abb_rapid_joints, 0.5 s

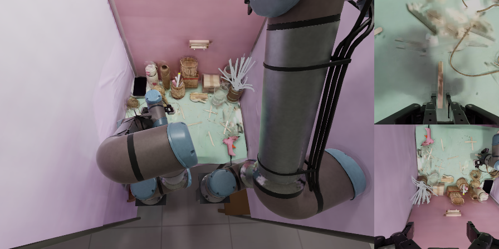R joints -73 -79 -46 -118 82 16, 384 -233 724, 48 0 -88, 1 100 1, 88. L joints -75 -91 -139 -40 90 116, 379 132 33, 0 0 -100, 98 -19 0, 18. Camera -91 3 999, 44 -4 -90, -3 -100 2
T_ROB_R: MoveAbsJ [-73.2,-78.6,-46.3,-117.8,82.4,16.4], vmax, fine, tool0;
T_ROB_R: g_MoveTo 87.6;
T_ROB_L: MoveAbsJ [-75.5,-90.7,-139.3,-39.7,90.5,115.8], vmax, fine, tool0;
T_ROB_L: g_MoveTo 18.0;

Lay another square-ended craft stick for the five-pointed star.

T_ROB_L: MoveAbsJ [-73.9,-93.9,-140.5,-35.4,90.5,117.4], vmax, fine, tool0;
T_ROB_L: g_MoveTo 17.5;
